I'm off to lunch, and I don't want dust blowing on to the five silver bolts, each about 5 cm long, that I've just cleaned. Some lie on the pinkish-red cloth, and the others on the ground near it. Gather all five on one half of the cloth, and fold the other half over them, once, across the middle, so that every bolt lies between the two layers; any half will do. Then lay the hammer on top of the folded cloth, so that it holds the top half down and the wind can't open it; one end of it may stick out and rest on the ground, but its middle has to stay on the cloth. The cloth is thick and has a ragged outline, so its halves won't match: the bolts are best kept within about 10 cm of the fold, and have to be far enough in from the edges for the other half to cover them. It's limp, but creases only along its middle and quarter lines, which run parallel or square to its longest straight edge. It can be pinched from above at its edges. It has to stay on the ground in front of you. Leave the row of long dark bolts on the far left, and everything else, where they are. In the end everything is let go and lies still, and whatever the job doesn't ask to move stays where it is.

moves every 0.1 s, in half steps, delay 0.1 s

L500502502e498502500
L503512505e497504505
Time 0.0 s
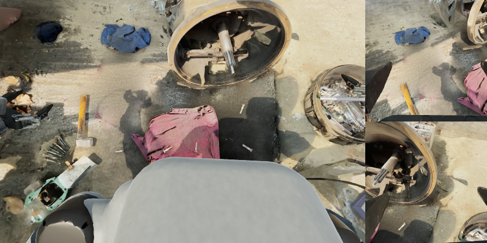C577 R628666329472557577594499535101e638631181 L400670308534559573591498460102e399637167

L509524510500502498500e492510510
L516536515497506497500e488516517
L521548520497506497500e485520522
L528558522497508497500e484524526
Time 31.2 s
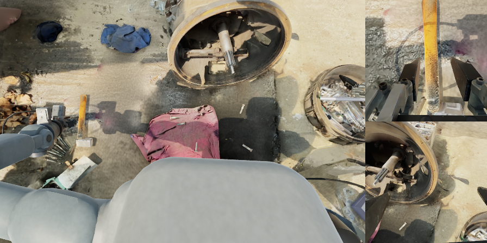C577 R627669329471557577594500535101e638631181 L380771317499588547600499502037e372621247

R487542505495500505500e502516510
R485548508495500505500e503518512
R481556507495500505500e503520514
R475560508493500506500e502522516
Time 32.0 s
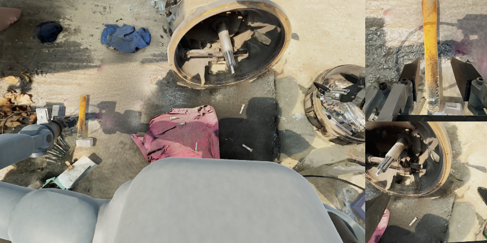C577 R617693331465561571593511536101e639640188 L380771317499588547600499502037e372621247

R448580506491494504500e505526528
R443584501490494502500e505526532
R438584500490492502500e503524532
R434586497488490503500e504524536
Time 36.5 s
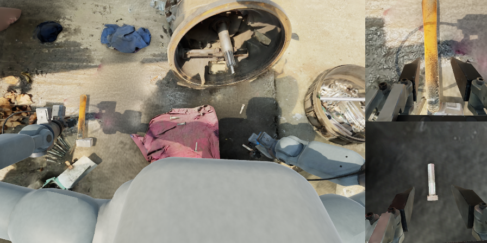C577 R583798286480597514559500581043e641651243 L380771317499588547600500502037e372621247

R495534503
R494528501
R498520499
R500510498498500500463
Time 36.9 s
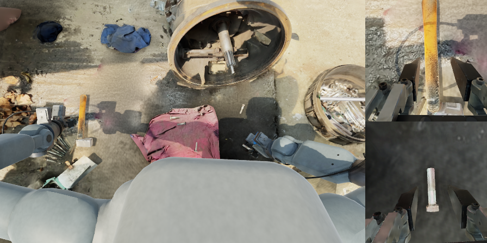C577 R582803287480597514559500581037e638655245 L380771317499588547600500502037e372621247

R500504498498500500463
R498502499500500500474
R498500500500500500489
R498500499500500500489
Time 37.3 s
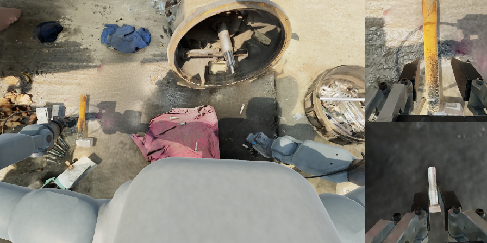C577 R583804287480597514559500581012e638655246 L380771317499588547600500502037e372621247

R498500499500500500489
R498488499
R498476499
R500462502
R501452506
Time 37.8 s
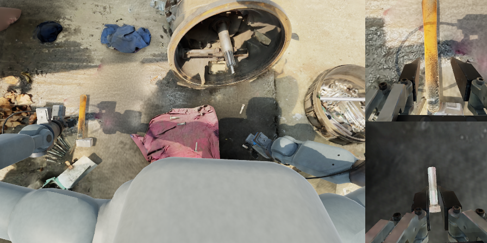C577 R582802286480597513559501581012e639654245 L380771317499588547600500502037e372621247

R499456506
R497466507
R499482506
R501492506
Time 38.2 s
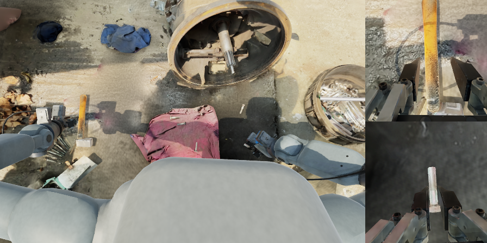C577 R582795286480597514559501581012e641649243 L380771317499588547600500502037e372621247

R503496503
R503498503
R505498503
R503498503
R503498503
hold
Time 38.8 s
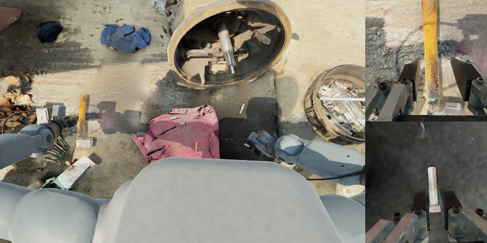C577 R582794286480597514559501581012e642649243 L380771317499588547600500502037e372621247

hold
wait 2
R485494508500506500490
R469490518500512500490
R445482529500518502490
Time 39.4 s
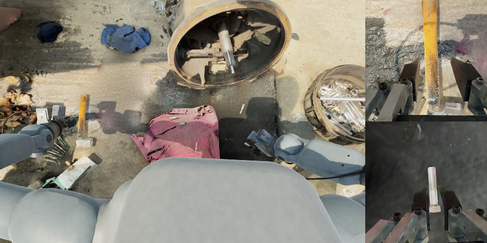C577 R581793289482597515563500578012e641650243 L380771317499588547600500502037e372621247

R434478532500522502490
R438480531500518502490
R437484529500518502490
R438486533500522502490e477524532
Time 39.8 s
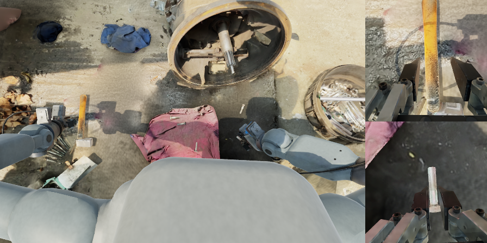C577 R571789295484597517573500569012e638654246 L380771317499588547600500502037e372621247

R432484533501522504490e474522539
R433488538502520501490
R433496537502522500490
R434498534500522502490
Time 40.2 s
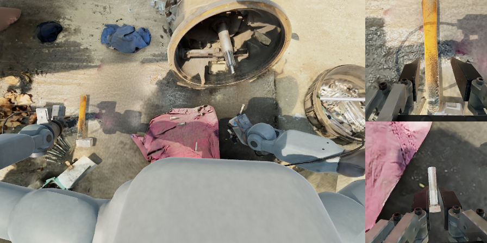C577 R557787303487597521585500553012e632660253 L380771317499588547600500502037e372621247

R438506533500522502490e457532543
R439512537500524500490e450530551
R439512539502522500490
R445516536502522500490
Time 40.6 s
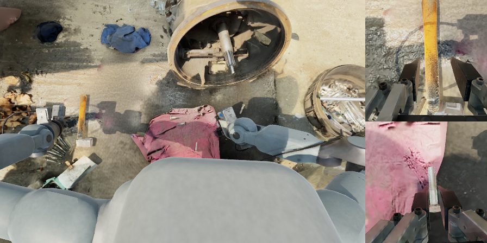C577 R544788310490597523592501538012e623668260 L380771317499588547600500502037e372621247

R446520533500524500490
R460530524500516500490e454524530
R480536513e467512526
R501542504
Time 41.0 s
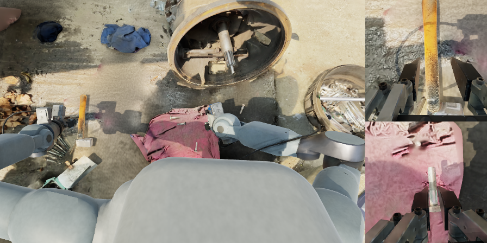C577 R536793315492597525596501528012e614674264 L380771317499588547600500502037e372621247

R502542500
R501532498
R503522495
R500510498500500500514
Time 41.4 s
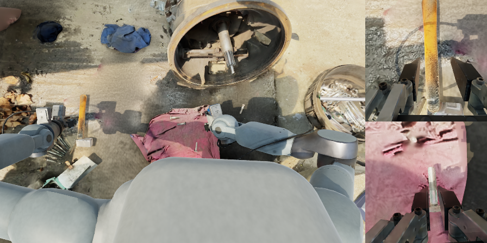C577 R536798315492597525596501528012e612676265 L380771317499588547600500502037e372621247

R498506499500500500511
R498504499500500500509
R497504497
R497502497
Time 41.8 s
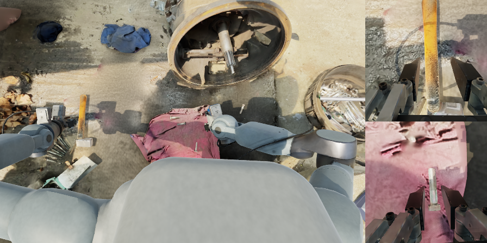C577 R536799315493597525596500528021e611676265 L380771317499588547600500502037e372621247

R497502497e499496506
hold
R499490502
R500478502
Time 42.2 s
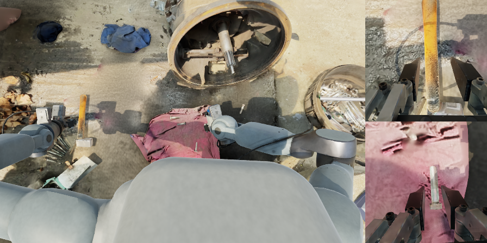C577 R536799314493597524596500528021e611676266 L380771317499588547600500502037e372621247

R500466502500500502510
R500460502500500500510
R498462500500500500514
R494466501500498502510
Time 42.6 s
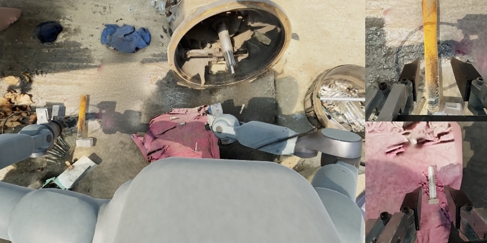C577 R536793315493597524596500528030e614674266 L380771317499588547600500502037e372621247

R500482500500500500506e509482512
R502492501e503488514
hold
hold
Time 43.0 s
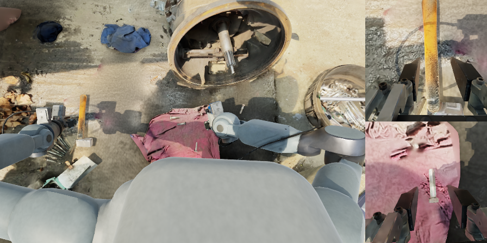C577 R536790315493597525596500528037e615671267 L380771317499588547600500502037e372621247

hold
hold
hold
R516496507502506500500
R532494513502514500500
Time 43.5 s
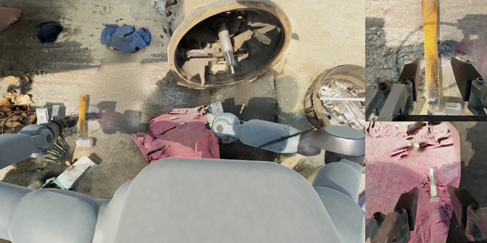C577 R536790315493597525596500527037e615671267 L380771317499588547600500502037e372621247

R554494520502522500500
R564494526504528501500
R552496521504522501500
R552498519502522500500
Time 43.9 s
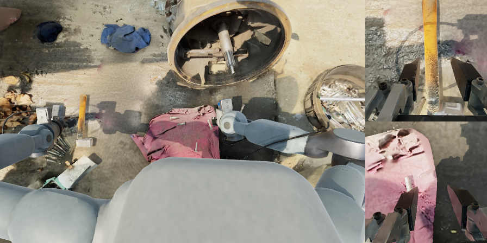C577 R546788319497596528599500512037e619669264 L380771317499588547600500502037e372621247

R559498523502528500500
R559498525504526499500
R561502523504526499500
R565504522504528499500
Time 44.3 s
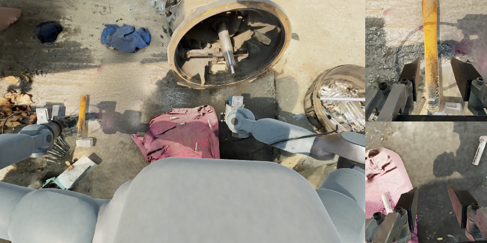C577 R557788324501595530600500495037e622668261 L380771317499588547600500502037e372621247

R563504522504524499500
R552504519502520500500
R543506517502518500500
R541504515502516500500
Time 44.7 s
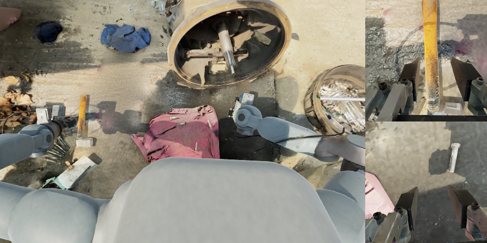C577 R567788328506595532598500479037e624668259 L380771317499588547600500502037e372621247

R535504510502514500500
R529504510502512500500
R517504504500506500500
R515504505500504500500
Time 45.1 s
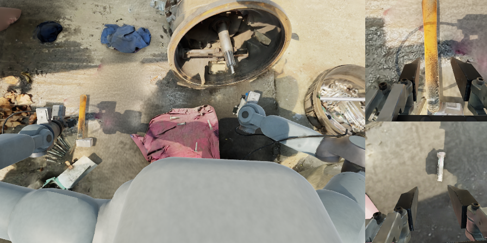C577 R572789330509594532596501471037e624668258 L380771317499588547600500502037e372621247

R515502505500506500500
R520502506500508498500
R520504506501508498500
R518504506502506500500
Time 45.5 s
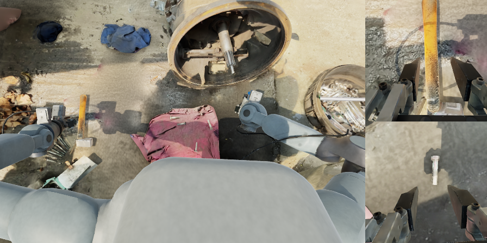C577 R576789331511594532594500466037e625668258 L380771317499588547600500502037e372621247

R509504502
R507500503
R504500501
hold
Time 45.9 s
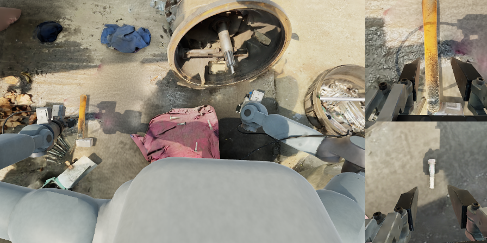C577 R577790331511594532594501465037e624668258 L380771317499588547600500502037e372621247

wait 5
R503516505496504501500
R505530511494508501500
R506536517494510501500
R507538519494508501500
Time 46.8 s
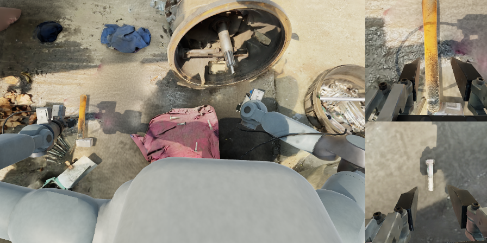C577 R577793332512595529592500462037e622670259 L380771317499588547600500502037e372621247

R509536519496506501500
R508534517
R507532513
R506532509
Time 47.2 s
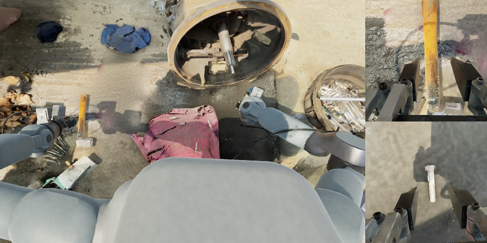C577 R579801336512596527591501458037e617673262 L380771317499588547600500502037e372621247

R503526505
R503520503
R500510502500500500463
R500504498500500500463
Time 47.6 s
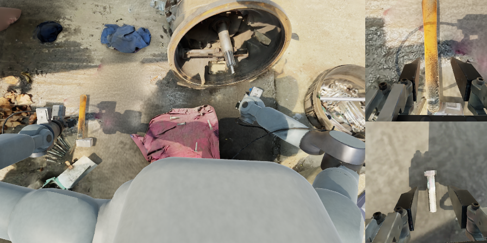C577 R580805337512596526591500458033e615675263 L380771317499588547600500502037e372621247

R498502499500500500473
R496500499500500500491
R496500499500500500491
R496500499500500500491
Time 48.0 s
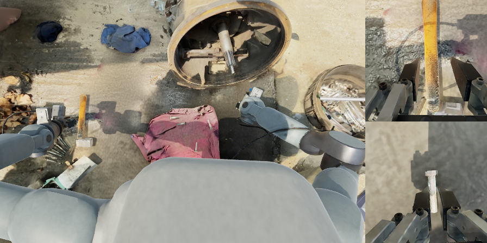C577 R580805337512596526591500458010e615675262 L380771317499588547600500502037e372621247

R496488499
R496476501
R501460504
R502450508
R497456507
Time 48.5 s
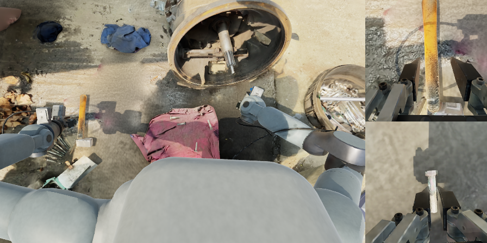C577 R580800336512596526591500458010e617673262 L380771317499588547600500502037e372621247

R493464506
R497480503
R499490504
R501496504
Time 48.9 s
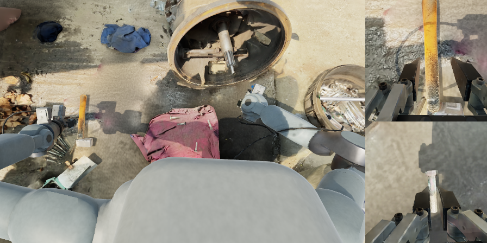C577 R579795336512596526591500458010e620671261 L380771317499588547600500502037e372621247

R503498503
R503498503
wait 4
R482494492500496500491
R466488486500494500491
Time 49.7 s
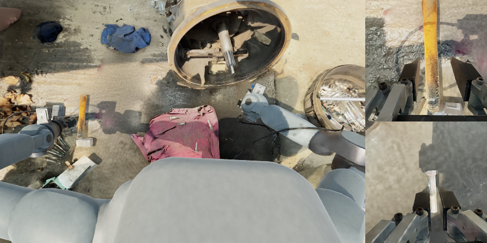C577 R579795337512596526591500458010e620671261 L380771317499588547600500502037e372621247

R444482478500490500491
R434480473500488500491
R430480473500488502491
R431482471499490502491
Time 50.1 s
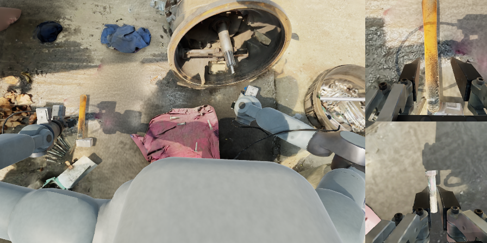C577 R568790332510596527593500464010e619671262 L380771317499588547600500502037e372621247

R431484467498488500491
R425486469500488500491
R422492467500488502491
R424496465499488502491
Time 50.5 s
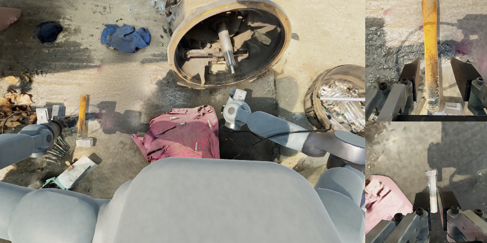C577 R557787328509596527595500470010e617673263 L380771317499588547600500502037e372621247

R426498464498488500491
R427504468500488500491
R426508466500486502491
R430512463498488500491
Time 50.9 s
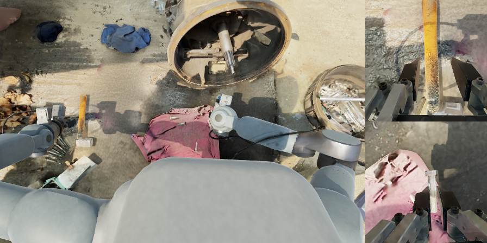C577 R541787321505596528598500479010e611677265 L380771317499588547600500502037e372621247

R430514465498488500491
R429518468498488500491
R458516477500492500491
R476524487
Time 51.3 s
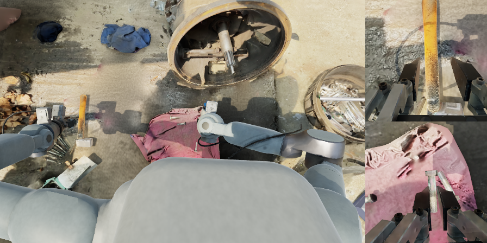C577 R529790316503596527599501486010e605680266 L380771317499588547600500502037e372621247

R488534493
R489542490
R496542493
R503532495
